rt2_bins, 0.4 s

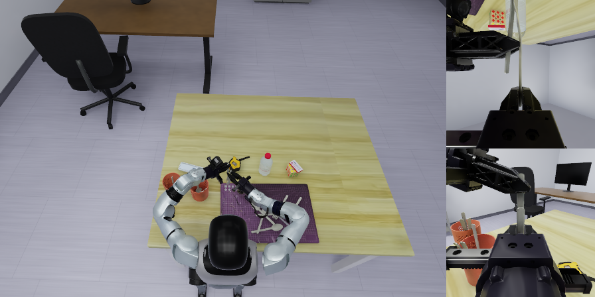R 369 25 197, 63 78 0, 78 -63 1, 9. L 376 33 254, 59 -75 -32, 79 62 0, 3. Camera -184 20 1184, 57 4 -82, 9 -100 1

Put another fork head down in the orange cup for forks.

0 128 128 129 128 128 128 255 143 148 156 127 129 126 255
